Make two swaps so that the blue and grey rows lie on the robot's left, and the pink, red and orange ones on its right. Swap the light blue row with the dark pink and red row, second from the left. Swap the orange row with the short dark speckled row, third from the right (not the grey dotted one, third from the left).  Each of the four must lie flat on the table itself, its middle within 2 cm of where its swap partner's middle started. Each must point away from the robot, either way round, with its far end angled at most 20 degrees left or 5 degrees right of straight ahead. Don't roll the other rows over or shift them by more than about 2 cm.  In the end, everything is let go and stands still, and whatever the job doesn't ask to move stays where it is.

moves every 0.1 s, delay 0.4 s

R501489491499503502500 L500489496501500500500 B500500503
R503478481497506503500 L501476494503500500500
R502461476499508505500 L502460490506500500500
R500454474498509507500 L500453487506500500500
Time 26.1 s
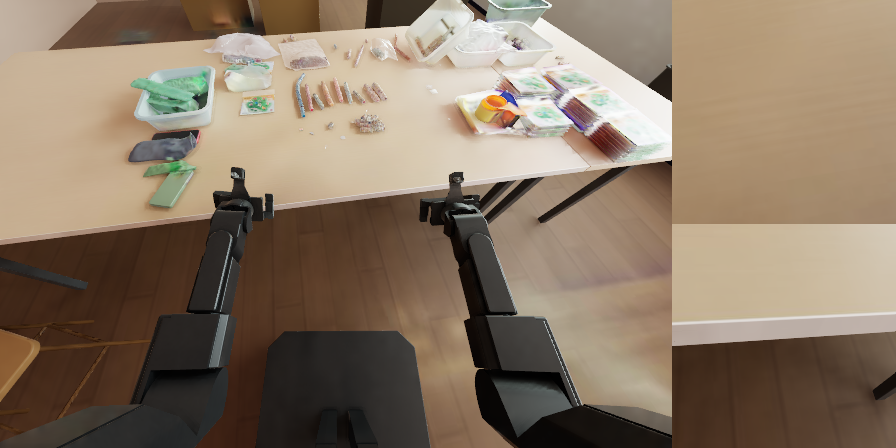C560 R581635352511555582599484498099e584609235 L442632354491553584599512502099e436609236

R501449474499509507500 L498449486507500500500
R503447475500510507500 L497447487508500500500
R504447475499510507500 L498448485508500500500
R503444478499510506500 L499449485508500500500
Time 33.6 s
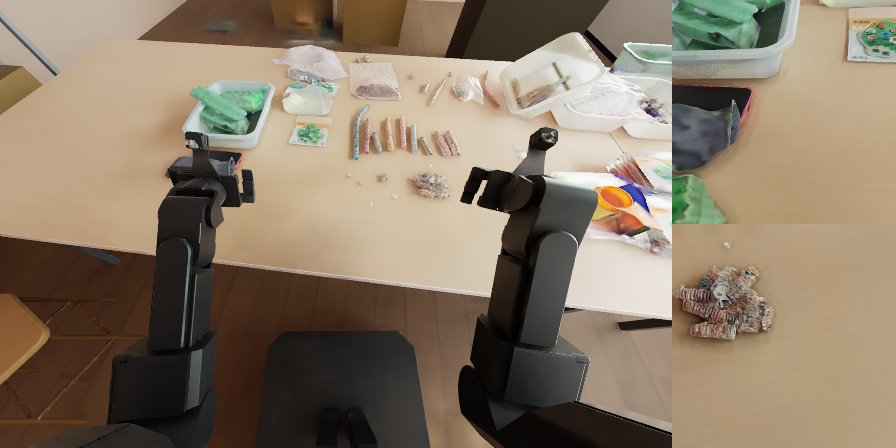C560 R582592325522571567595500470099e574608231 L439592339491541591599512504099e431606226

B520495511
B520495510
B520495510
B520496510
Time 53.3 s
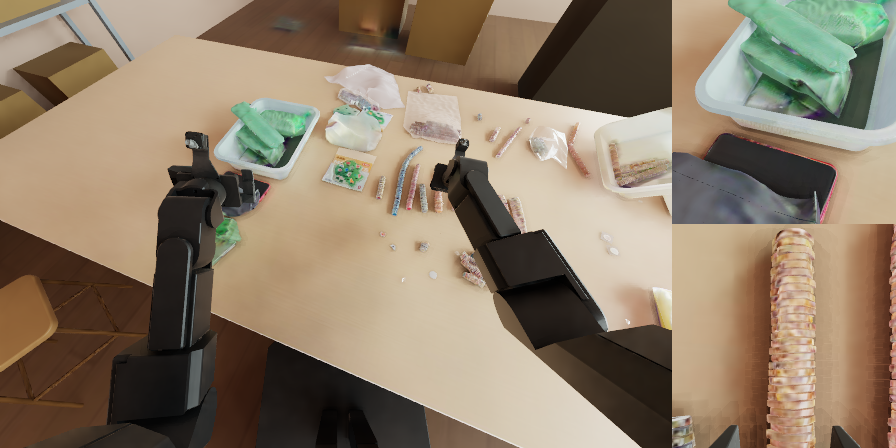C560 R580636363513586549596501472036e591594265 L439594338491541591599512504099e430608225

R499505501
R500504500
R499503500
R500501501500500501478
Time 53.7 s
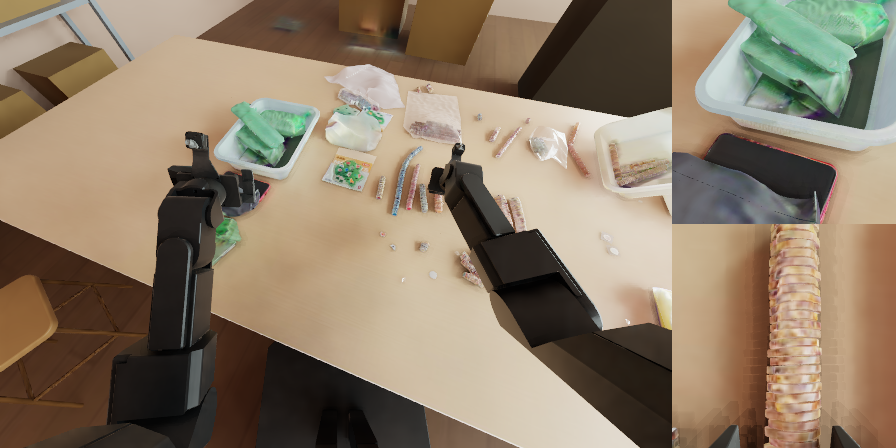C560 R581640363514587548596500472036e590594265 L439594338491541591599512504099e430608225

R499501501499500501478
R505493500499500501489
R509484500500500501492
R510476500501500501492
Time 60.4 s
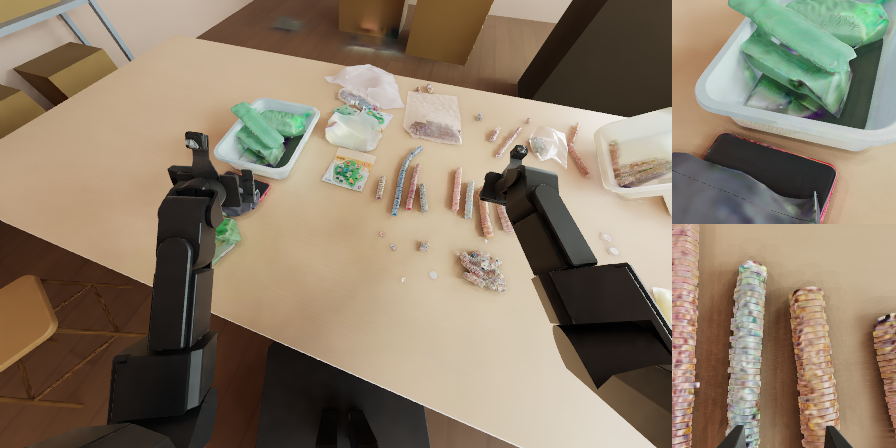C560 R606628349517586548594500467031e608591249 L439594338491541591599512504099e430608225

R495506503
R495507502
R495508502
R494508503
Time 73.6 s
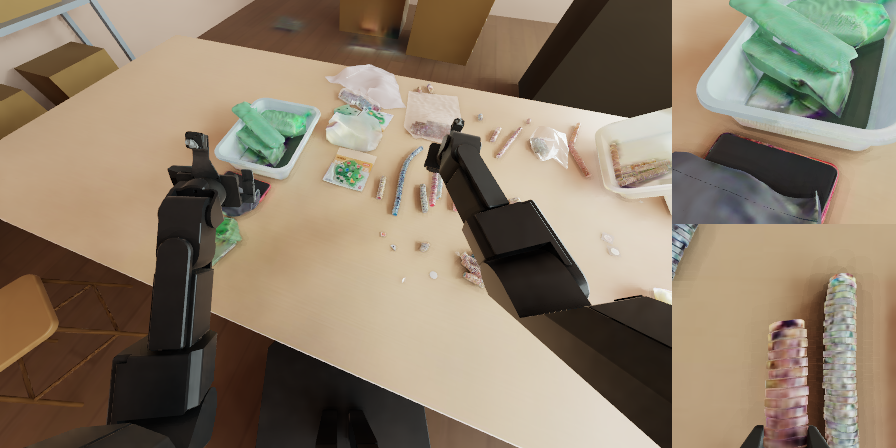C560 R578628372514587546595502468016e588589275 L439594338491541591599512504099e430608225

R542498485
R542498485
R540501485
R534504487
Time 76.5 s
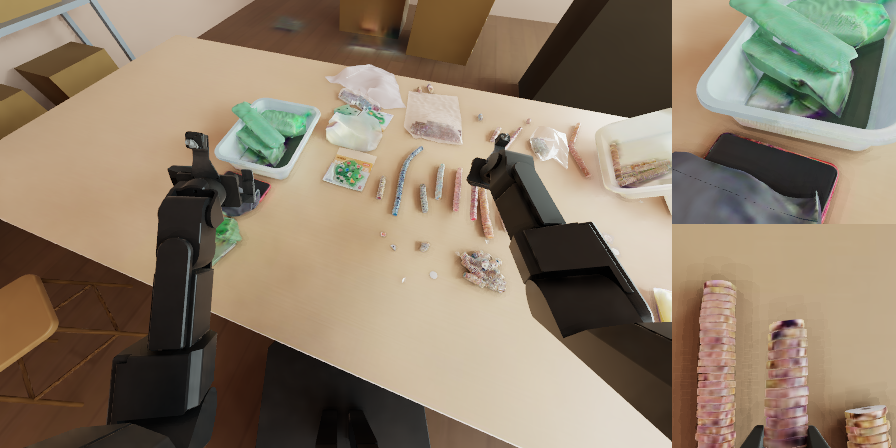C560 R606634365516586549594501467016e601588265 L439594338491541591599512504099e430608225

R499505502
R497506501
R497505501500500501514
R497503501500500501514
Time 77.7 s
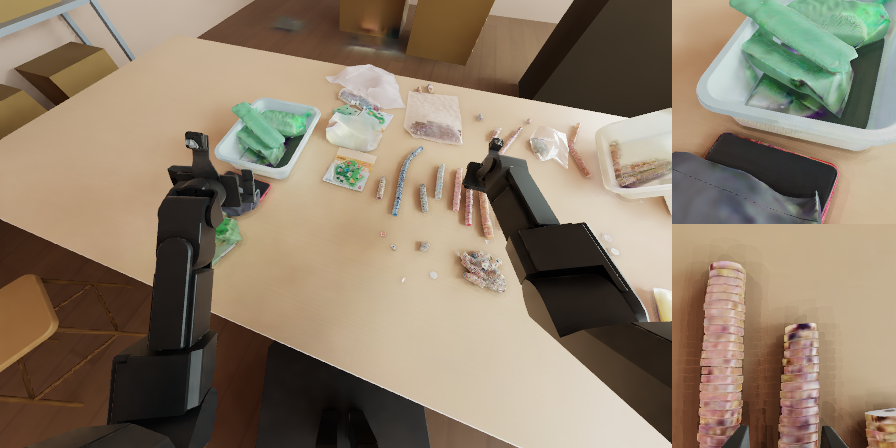C560 R605636365515587547595501469028e601588265 L439594338491541591599512504099e430608225

R478496515
R470505515
R474505517
R479503516
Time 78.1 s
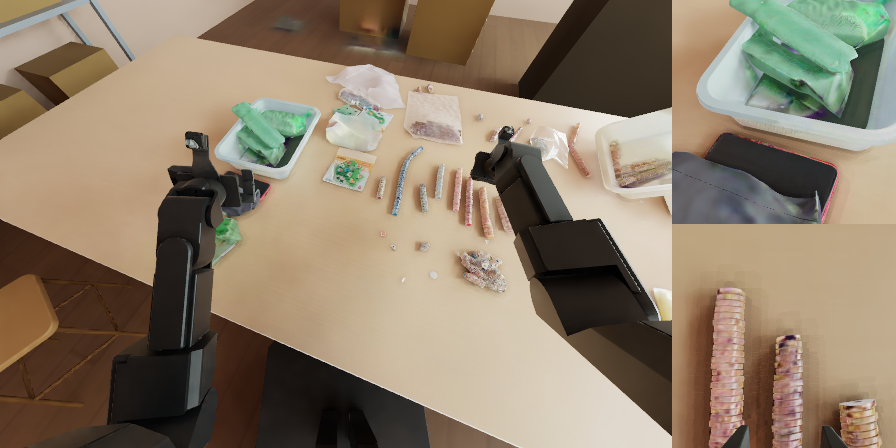C560 R605627366516587548595500468028e602587266 L439594338491541591599512504099e430608225

R481502515499501501500
R486508510
R486508508
R489510506
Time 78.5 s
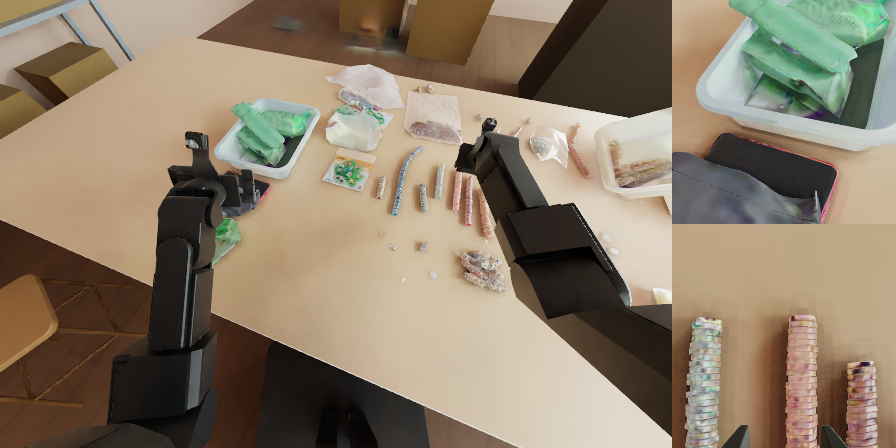C560 R595627373515586548595501469028e596586273 L439594338491541591599512504099e430608225

R494511505
R496511503
R495510502
R495507501
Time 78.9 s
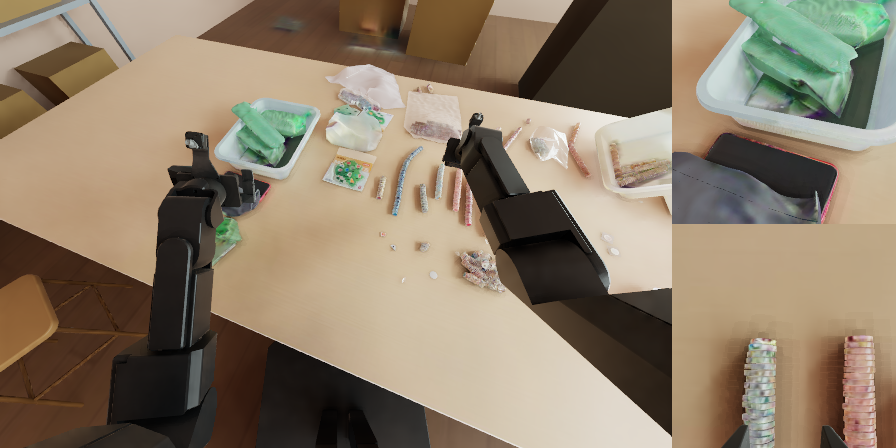C560 R589628378515587548595501468028e591585278 L439594338491541591599512504099e430608225

R495506502
R495506503
R494507503
R494506502
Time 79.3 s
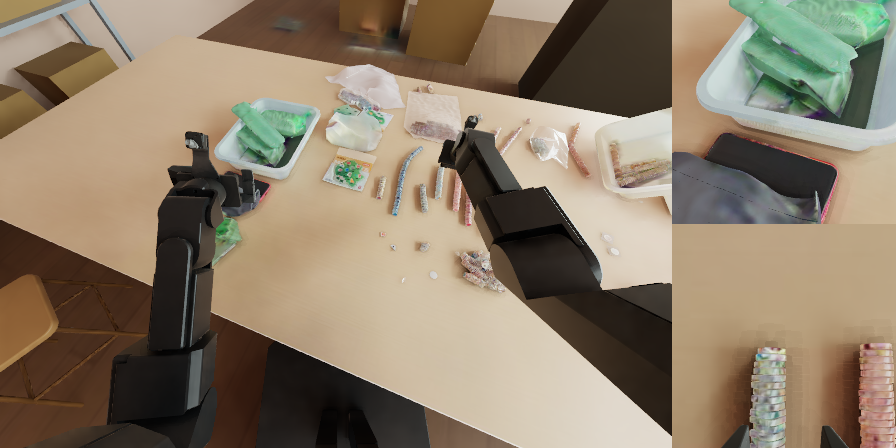C560 R589631379516587547594501467028e589584280 L439594338491541591599512504099e430608225

R496505500
R498502500
R498501500
R498501500
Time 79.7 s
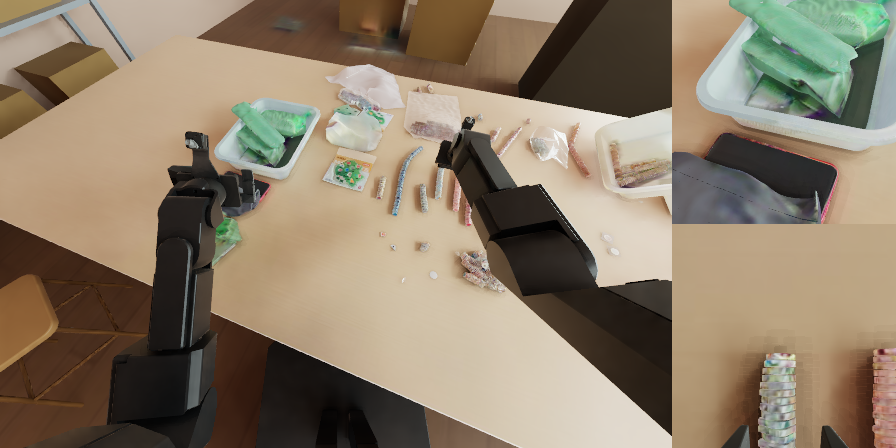C560 R588632381516587547594501466028e588584281 L439594338491541591599512504099e430608225

R498501499
R498501499
R498501500
R498501500
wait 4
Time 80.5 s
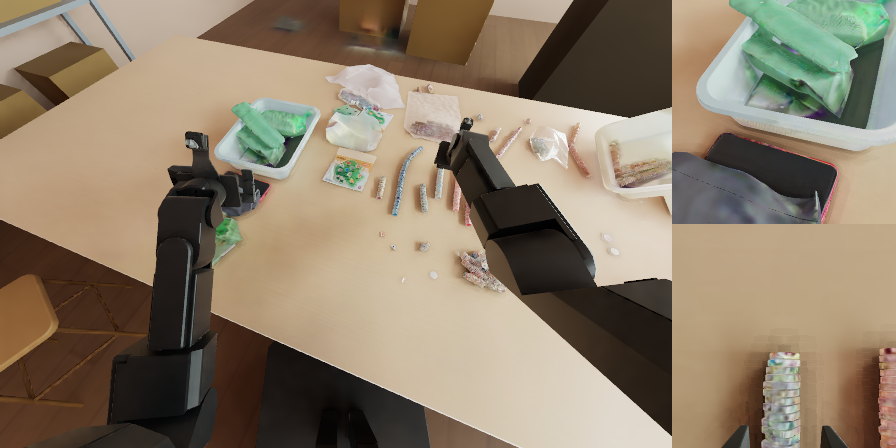C560 R587633381516587547594500467028e587584282 L439594338491541591599512504099e430608225

R499508502
R497514504
R497516502
R498513501
R501509501
R501506501
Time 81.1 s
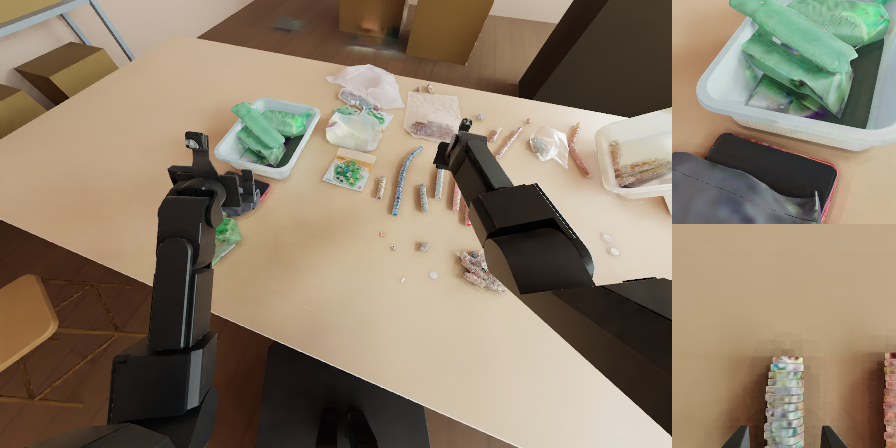C560 R587635381516586547594500467028e587583282 L439594338491541591599512504099e430608225

R500504501
R500504501
R500503501
hold
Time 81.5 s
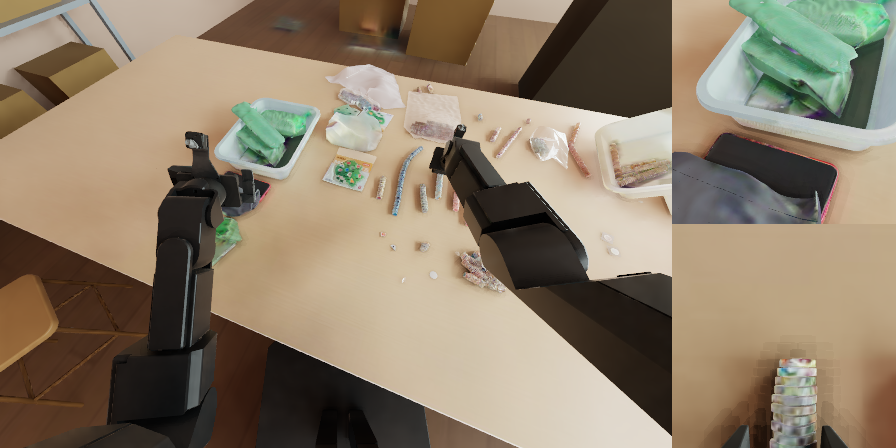C560 R586639382516587547594500467028e585583284 L439594338491541591599512504099e430608225

R499500501501501501482
R499500501501501501482
R504497497500501501491
R510492493500501501493
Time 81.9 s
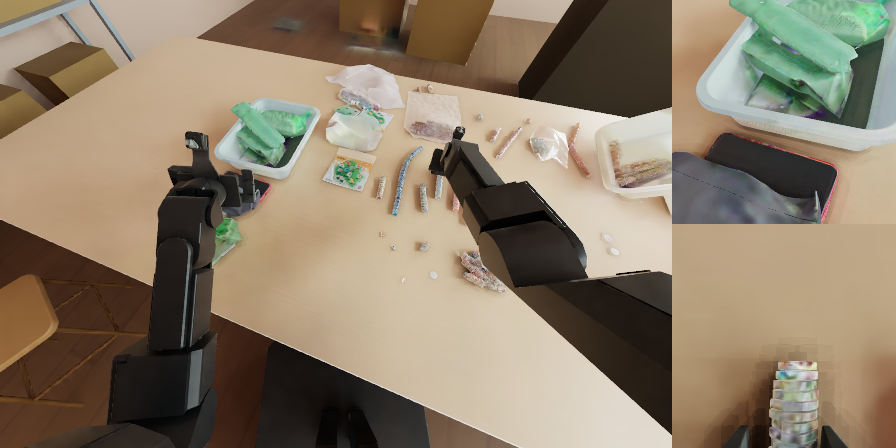C560 R586641382516587546594500467028e584582285 L439594338491541591599512504099e430608225

R511482496501500500493
R515477496501501499493
R517472499502501498490
R513470501503501497490
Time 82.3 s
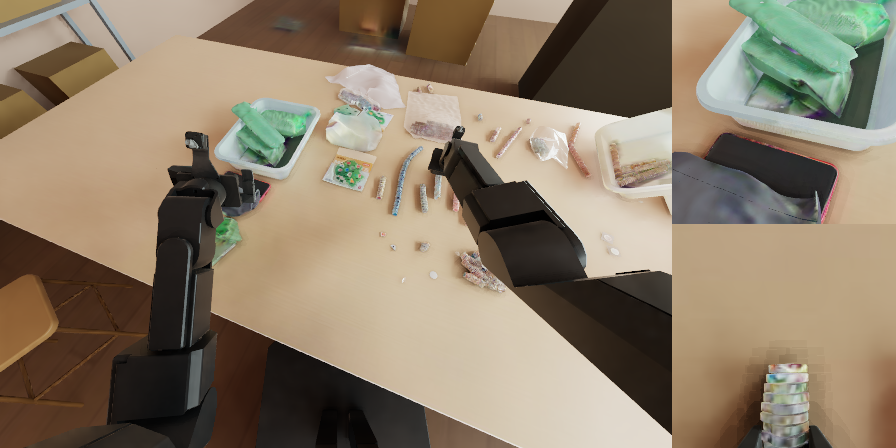C560 R585640382515587546594501467018e585582285 L439594338491541591599512504099e430608225

R497480496502501497490
R481490491
R477497489
R468500488
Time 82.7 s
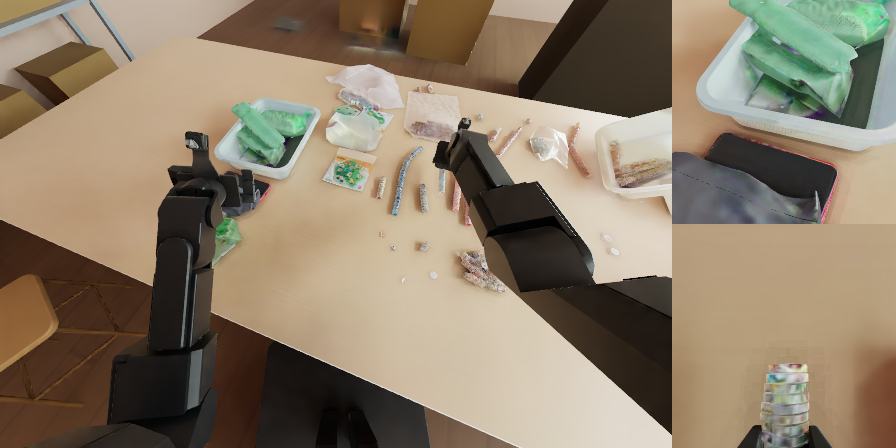C560 R586632381513588546595503467018e587583282 L439594338491541591599512504099e430608225

R468498487502500499490
R472498489
R475501489
R482501491
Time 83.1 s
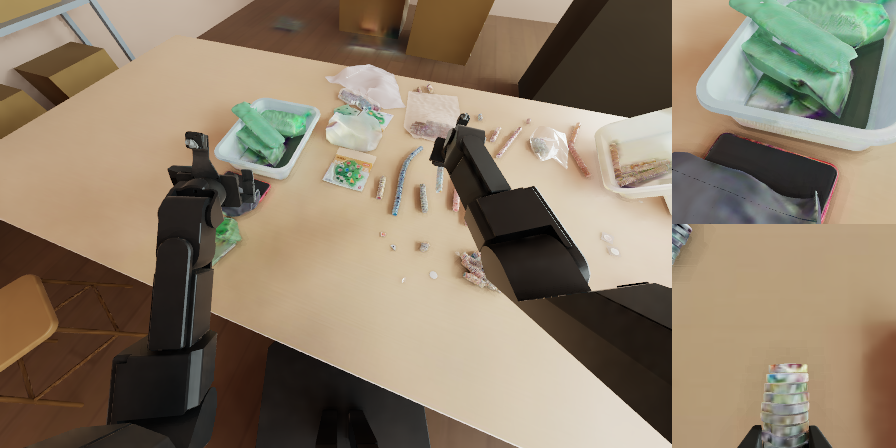C560 R580629378516587546594501466018e585586280 L439594338491541591599512504099e430608225

R485502492
R489504499
R494504505
R498505506
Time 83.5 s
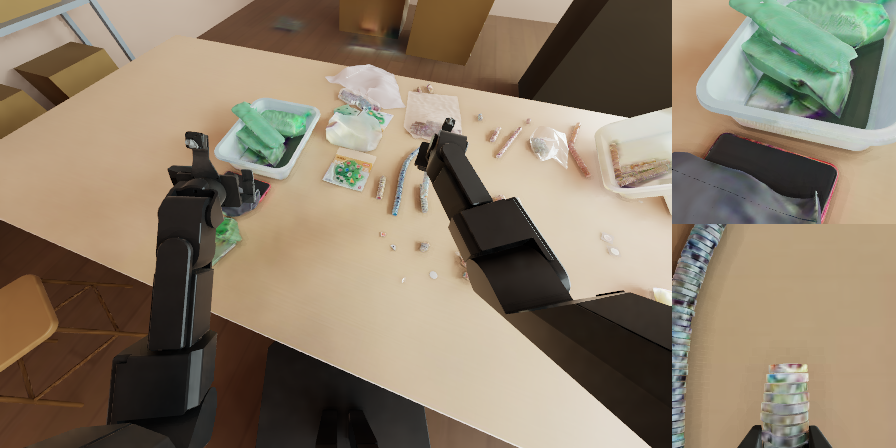C560 R570629374516587547594501465018e581590278 L439594338491541591599512504099e430608225

R500504507
R500501506
R499502505
R498504504
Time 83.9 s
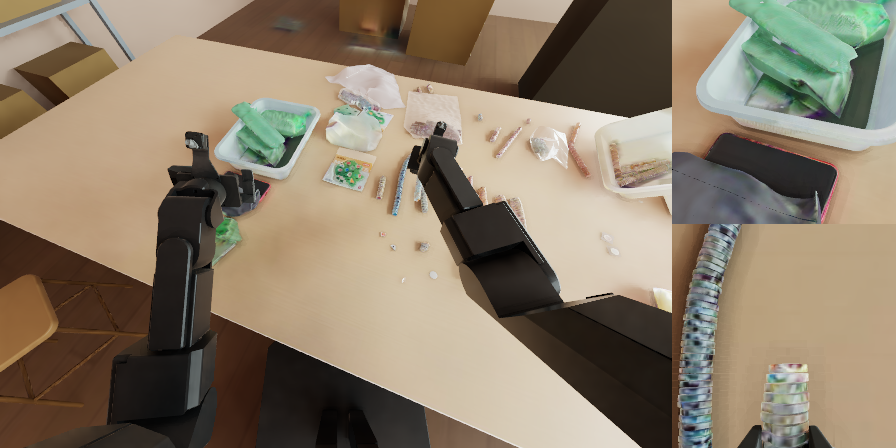C560 R566631373516587547594501466018e578591277 L439594338491541591599512504099e430608225

R497505504
R498503503
hold
R501498502
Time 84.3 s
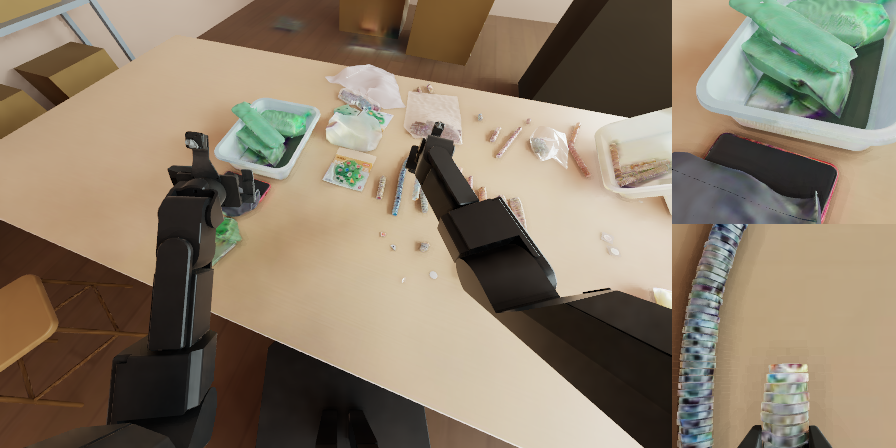C560 R565632375517587547594500465018e577590279 L439594338491541591599512504099e430608225

R501498502
R501498502
hold
hold
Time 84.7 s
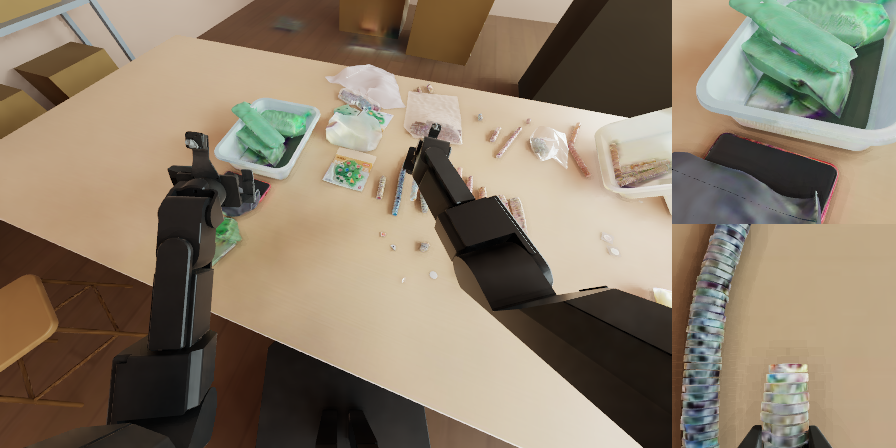C560 R564634376517587546594500465018e576590280 L439594338491541591599512504099e430608225

hold
R500506501
R498512502
R498515500
R498514499
R500509500
R501506501
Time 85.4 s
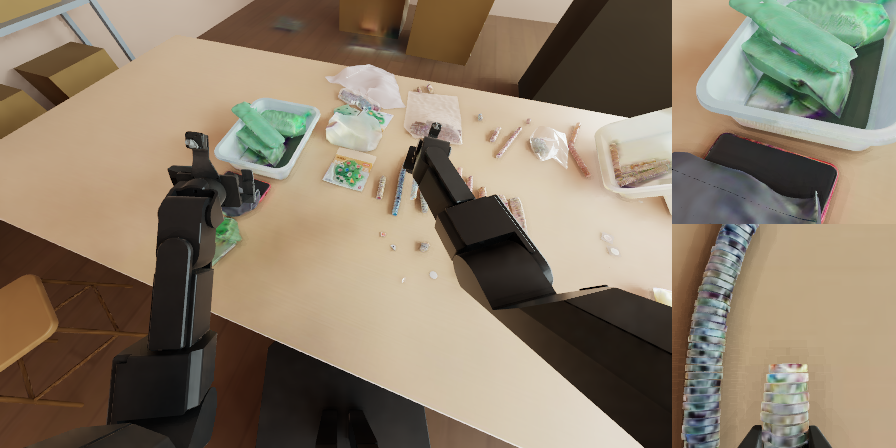C560 R565634377517586548594500465018e575590280 L439594338491541591599512504099e430608225

R499504501
R499504501
R499503500499500501517
R499503500499500500517
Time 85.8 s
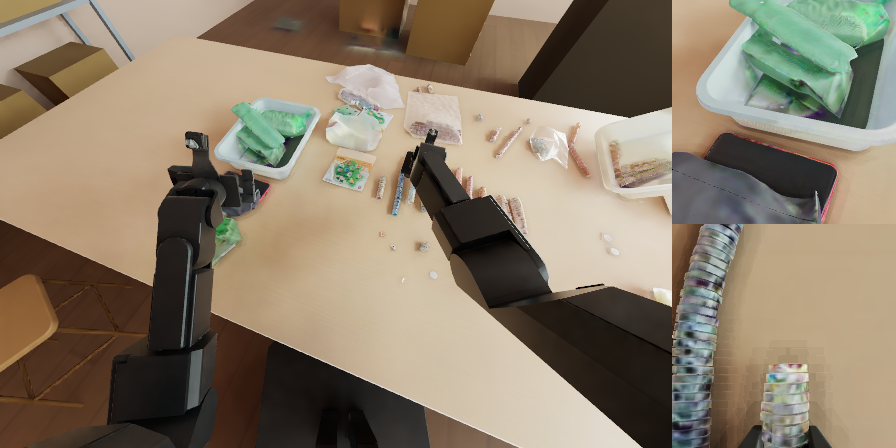C560 R565639377517587547594500465018e574590281 L439594338491541591599512504099e430608225

R504497498500500500513
R508493494
R510484495
R513480495
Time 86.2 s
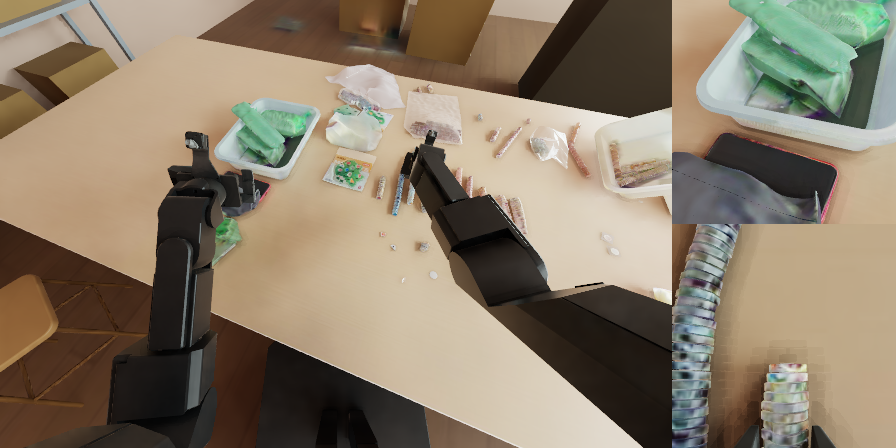C560 R565640377517587547594500465026e574589281 L439594338491541591599512504099e430608225

R513473500
R510467504501501497500
R495479497502500497500
R483488491503498497500
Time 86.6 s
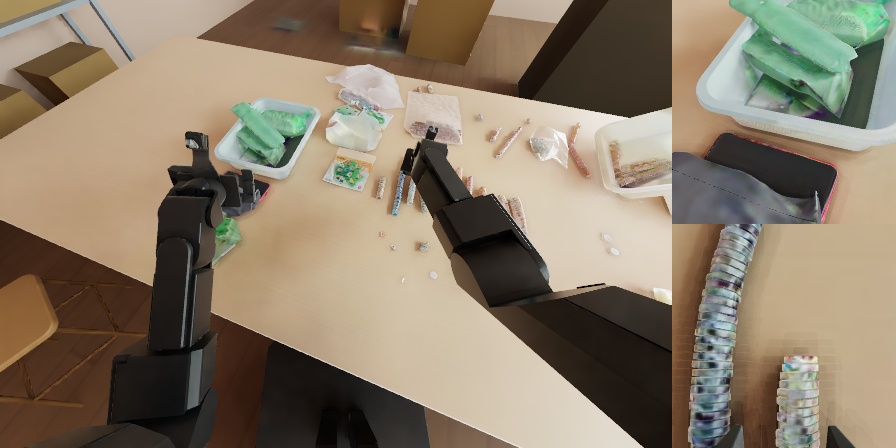C560 R563636377514588546594503466032e575589281 L439594338491541591599512504099e430608225

R478499485501497499500
R471506479500497499500
R467503478500496499500
R470499484500496500500
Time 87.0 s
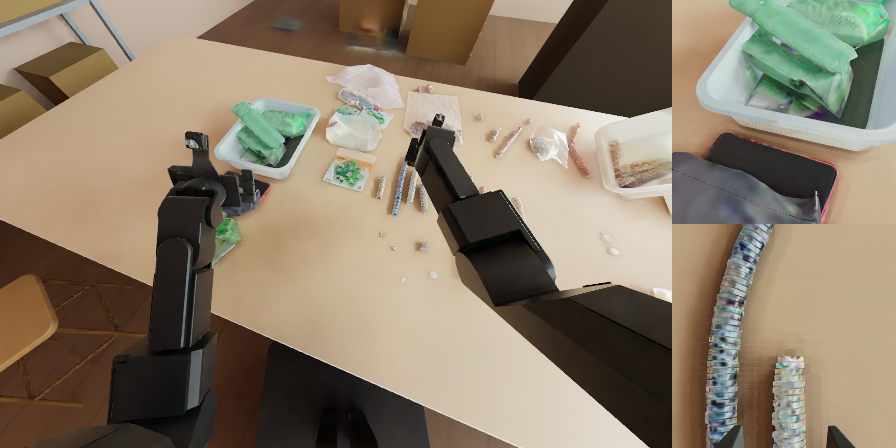C560 R563627376516587547594502465032e576589281 L439594338491541591599512504099e430608225

R473499484501496500500
R473501483501497499500
R475504483500497499500
R475506484500497500500
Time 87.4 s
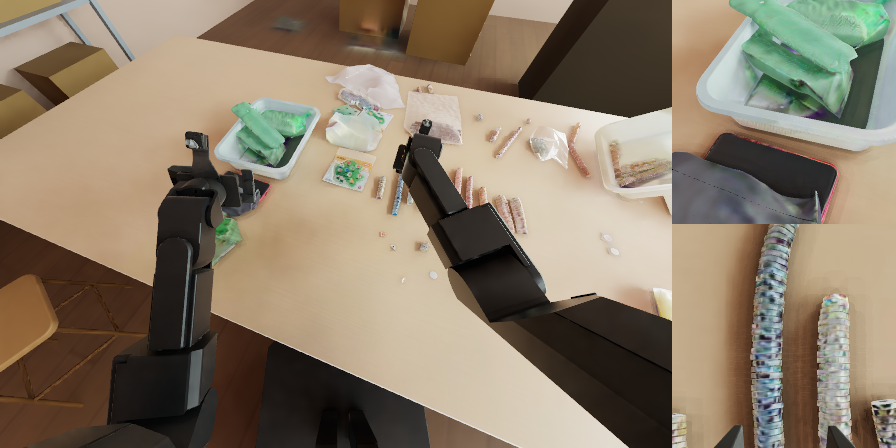C560 R553627369515587547595501468032e573593277 L439594338491541591599512504099e430608225

R482504487501498499500
R484505488
R489507496
R493507503
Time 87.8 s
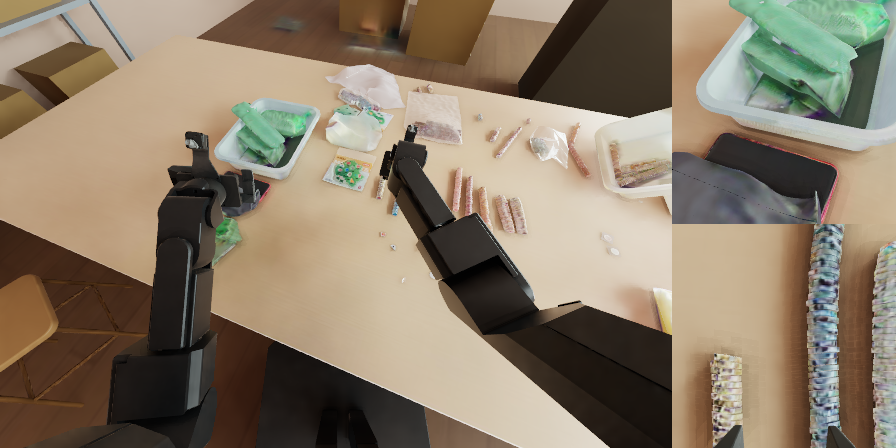C560 R544627364513587548596501472032e569596274 L439594338491541591599512504099e430608225

R497508504
R497507505
R498503505
R497505503
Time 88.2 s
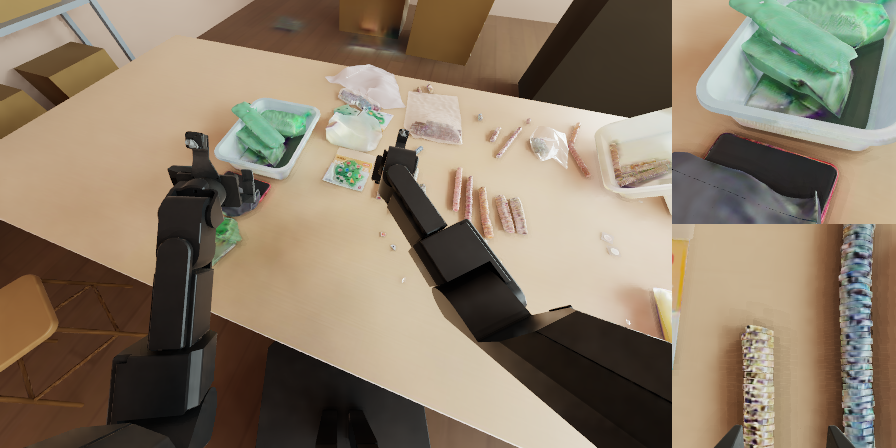C560 R539629362513586549596501473032e567597273 L439594338491541591599512504099e430608225

R497507502
R496508501
R497505501
R499502500e503497504
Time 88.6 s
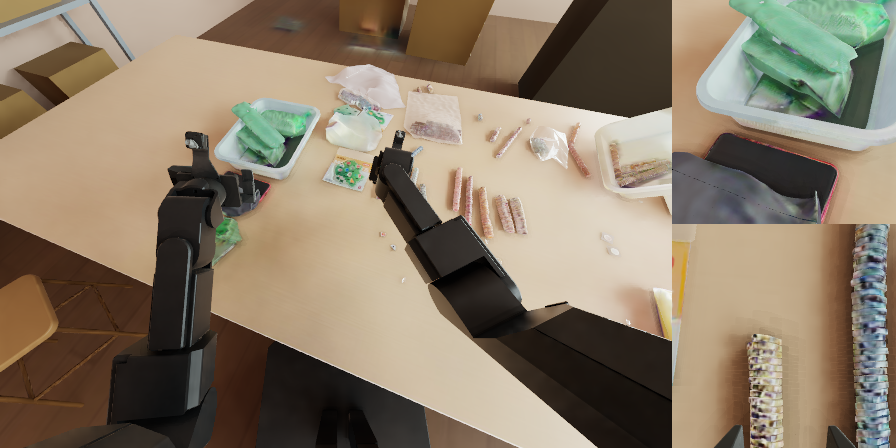C560 R538631364513586548596500473032e565596274 L439594338491541591599512504099e430608225

Re504497503
R503499501
R507500500
R507501500
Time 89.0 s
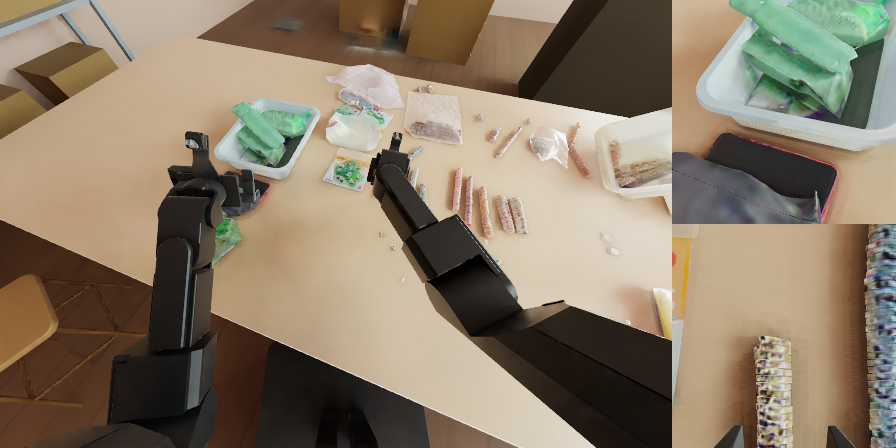C560 R537633365512587548596501473032e564596275 L439594338491541591599512504099e430608225

R507501500
R506501500
R503501500
hold
hold
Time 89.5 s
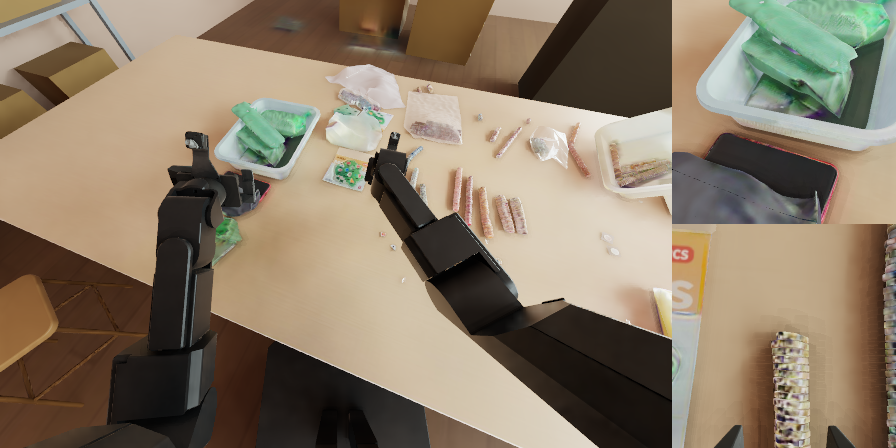C560 R535633365511587548596502474032e564595275 L439594338491541591599512504099e430608225

hold
R498509498
R495518498
R493522495
R491523492497500503500
R489516494497500503500
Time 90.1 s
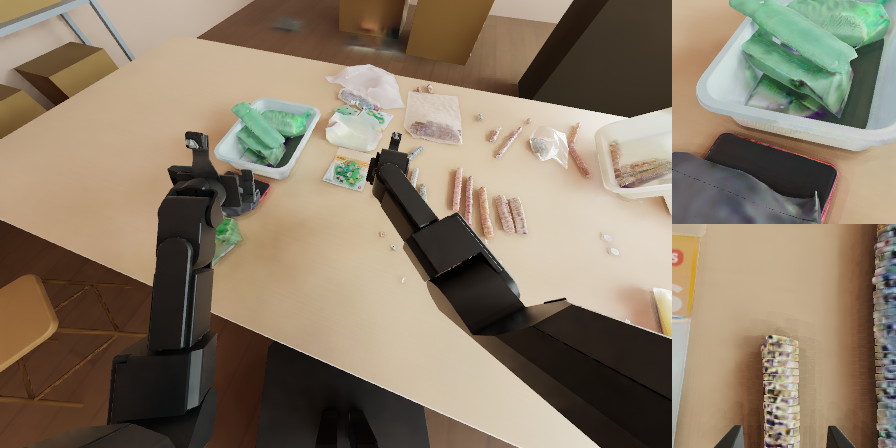C560 R537633365513586549596501473032e564595275 L439594338491541591599512504099e430608225

R490509497498500503500
R490503501499500503500
R490500503499500503500
R489500502499500503500e498495507
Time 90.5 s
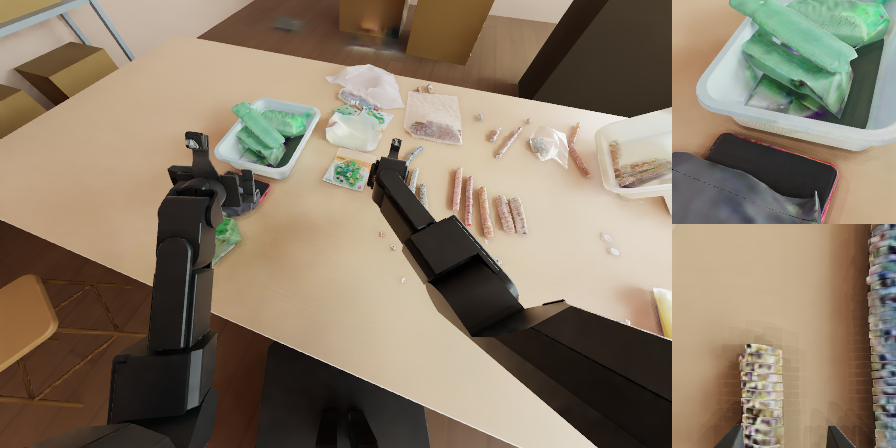C560 R538639366515586549596499472033e564596275 L439594338491541591599512504099e430608225

R489499502499500503500e499495507
R492499501500498500477
R497501500500500501477
R501493500500500501488
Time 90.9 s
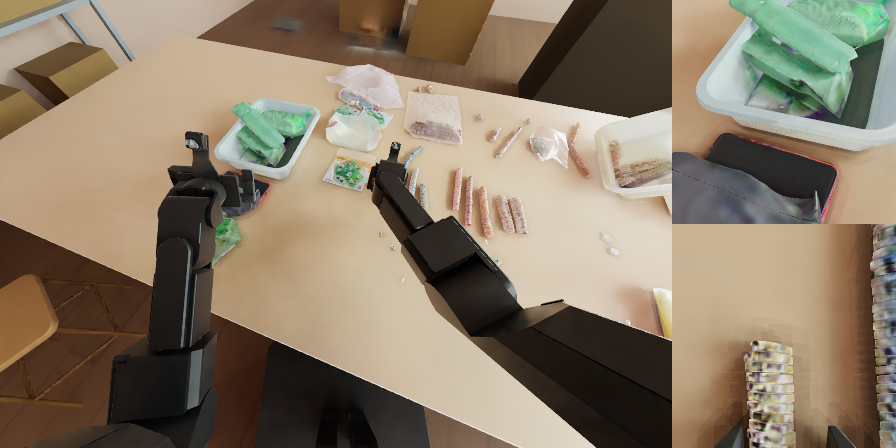C560 R538641365515587548596499472033e563596275 L439594338491541591599512504099e430608225

R506486500499500501494
R507477502501500501494
R505471504503500500494
R499468505503499500490
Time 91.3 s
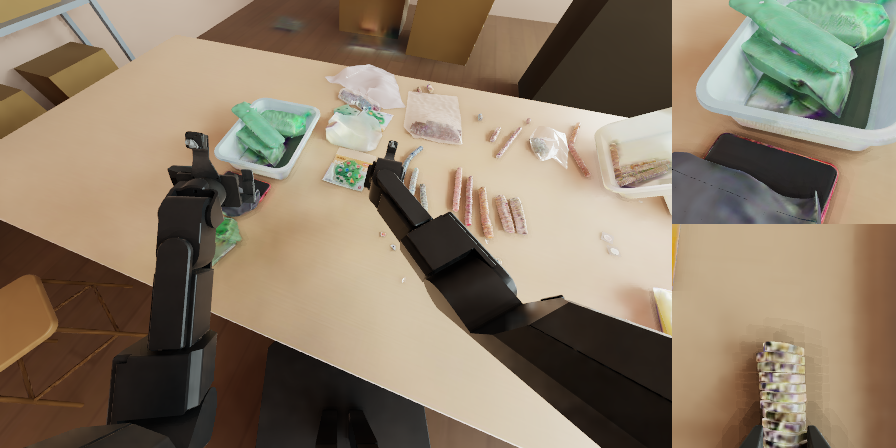C560 R536640366514587548596500473017e564595276 L439594338491541591599512504099e430608225

R496468505503499500490
R513479501503499500490
R529490496
R531498493
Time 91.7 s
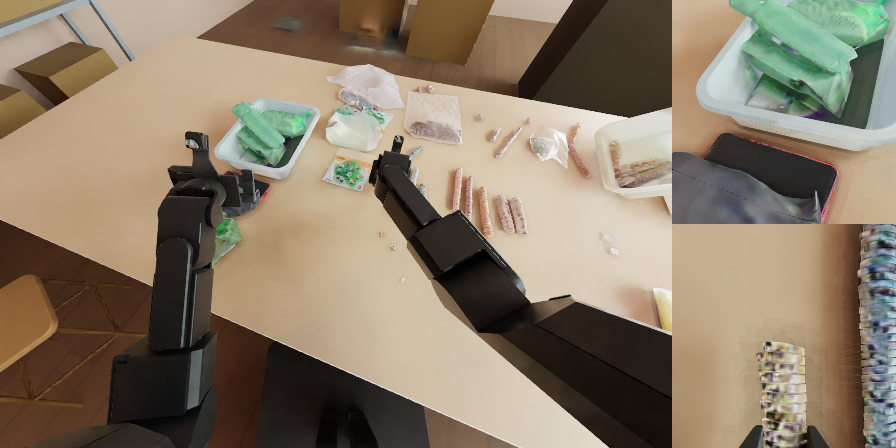C560 R538634365513588545596500472017e567594277 L439594338491541591599512504099e430608225

R530502491
R528499493
R536495495
R540497495
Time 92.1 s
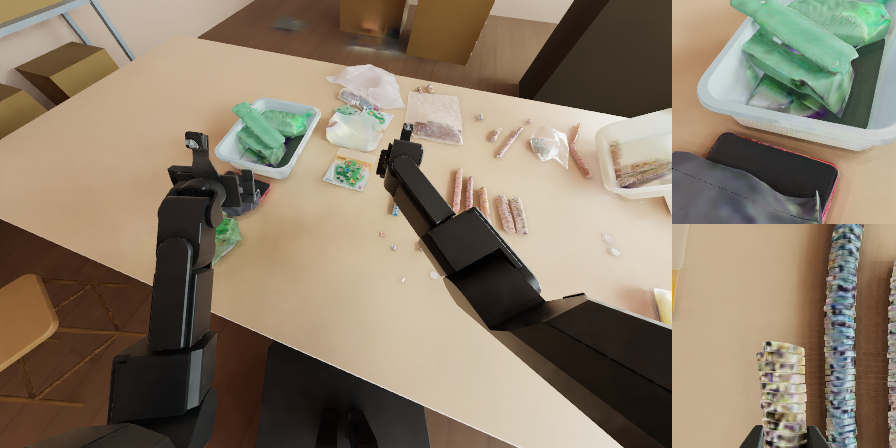C560 R545627365514586548596500473017e573593276 L439594338491541591599512504099e430608225

R537499494
R535499494
R537499494
R537500495
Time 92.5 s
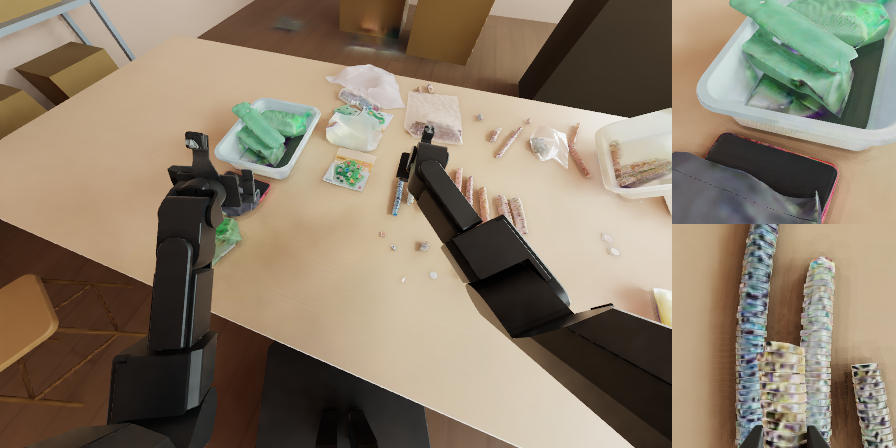C560 R558627363514587548596500473017e582593272 L439594338491541591599512504099e430608225

R537501494
R534504494
R529507494
R523508494500501500504
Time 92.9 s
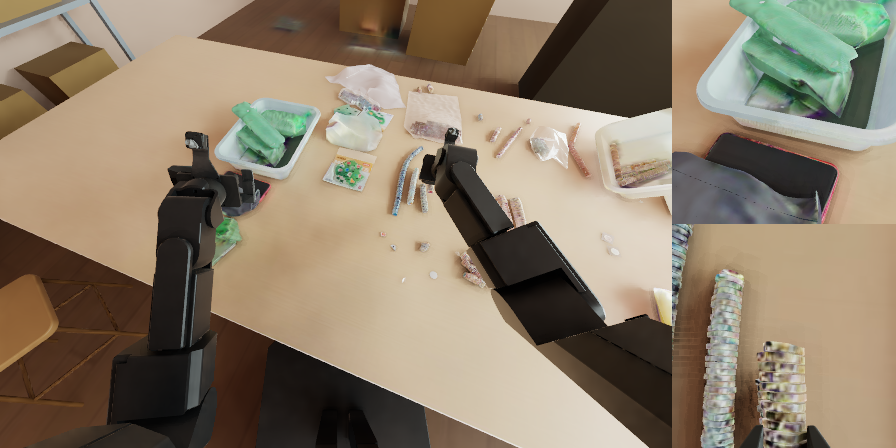C560 R572627362513587547596500473017e592592268 L439594338491541591599512504099e430608225

R515507495
R503507500499501501490
R494507504
R490507506
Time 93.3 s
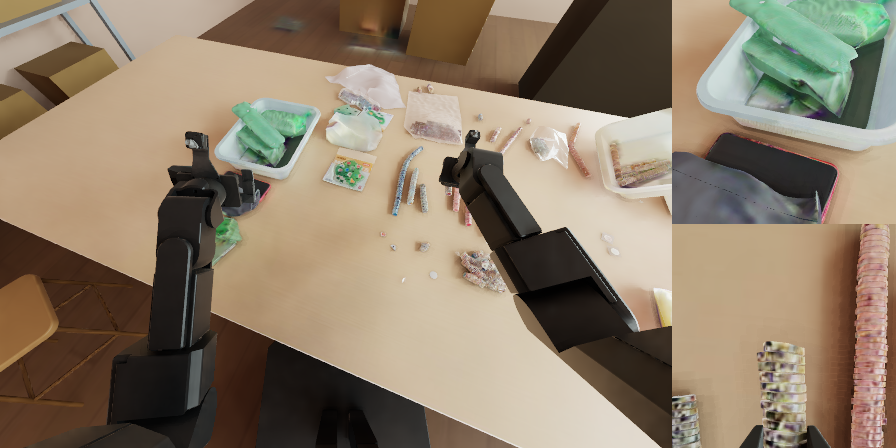C560 R584628361513586549596500473017e598591264 L439594338491541591599512504099e430608225

R486503508
R484502508
R486502505500499502504
R488504504
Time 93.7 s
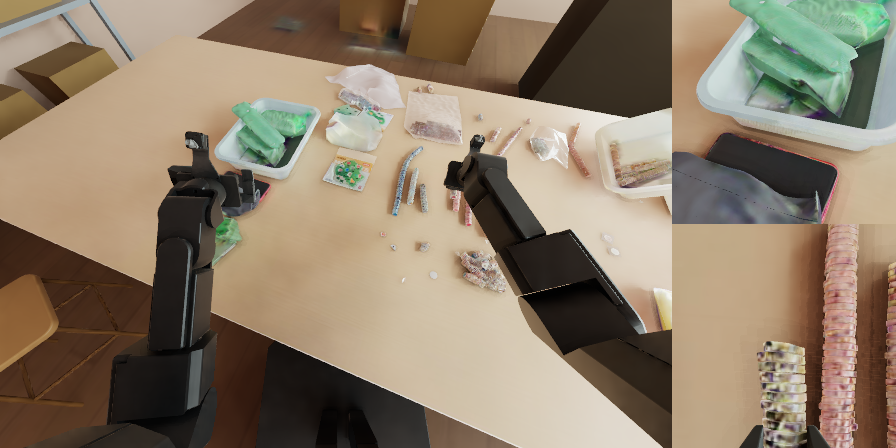C560 R588631360515587547596499471017e599591263 L439594338491541591599512504099e430608225

R488505505500499501490
R487505506
R487504505500499502504
R490501503
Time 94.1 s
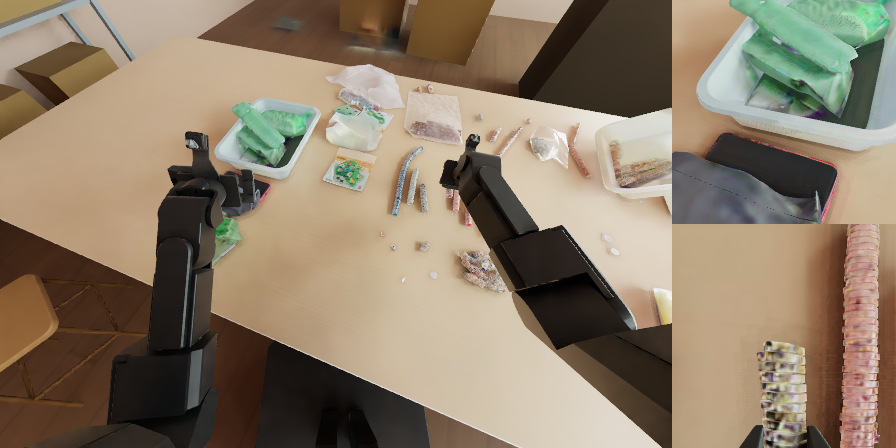C560 R586632362515587547596500471017e598591265 L439594338491541591599512504099e430608225

R492500502501499501490
R492499503
R491499502500499502504
R491500502
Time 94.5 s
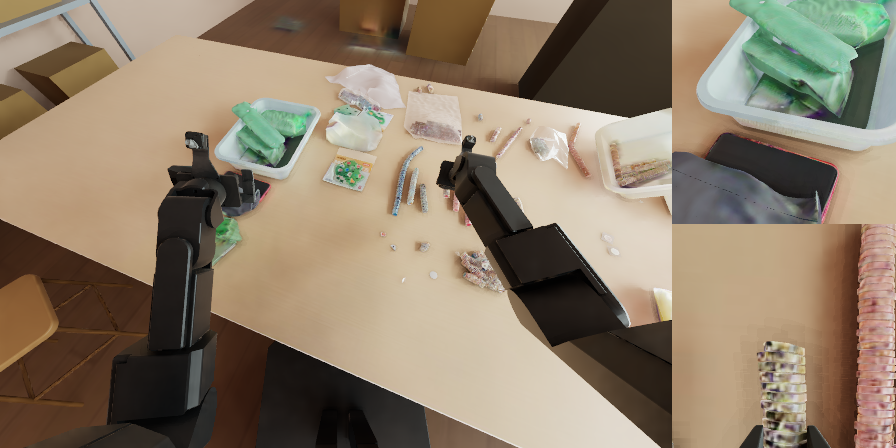C560 R584634363515587547596499471017e596591266 L439594338491541591599512504099e430608225

R493499502501500501490
R496499501
R498500500500499500504
hold
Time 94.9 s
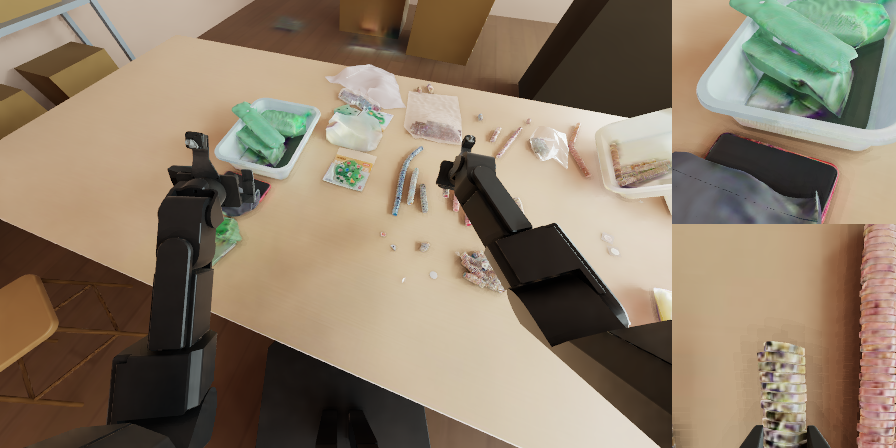C560 R584633363514587547596500472017e596591266 L439594338491541591599512504099e430608225

R501500500500500500490
R500503502
R499507503500501500504
R498511503
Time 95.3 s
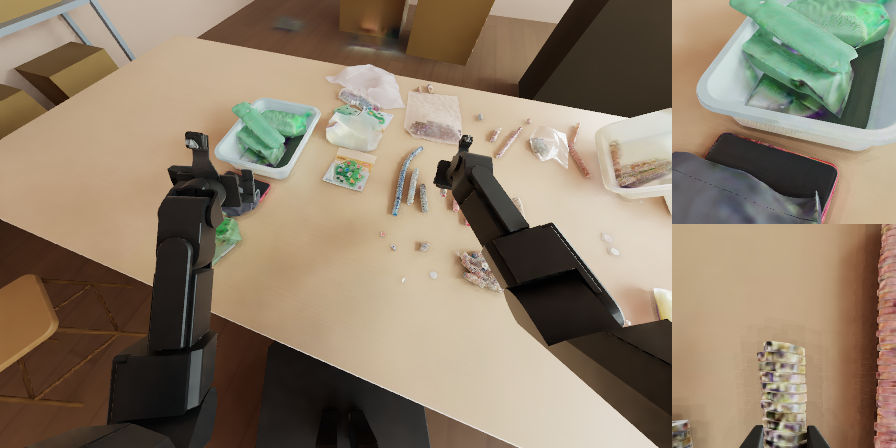C560 R582634363513587548596501472017e595591266 L439594338491541591599512504099e430608225

R498512502499500501490
R499510501
R500508501499500500504
R498506501
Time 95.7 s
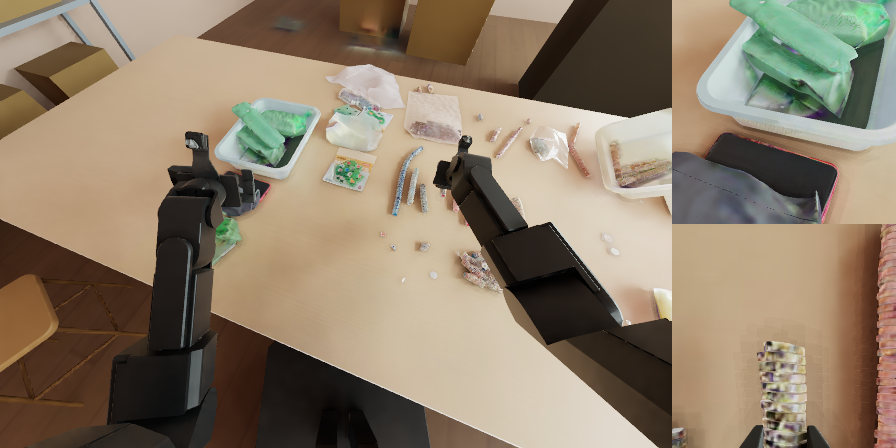C560 R582635364514587548596500472017e595591267 L439594338491541591599512504099e430608225

R498505501500500501490
R498504501500500501524
R498504500500500501524
R503494500500500501518
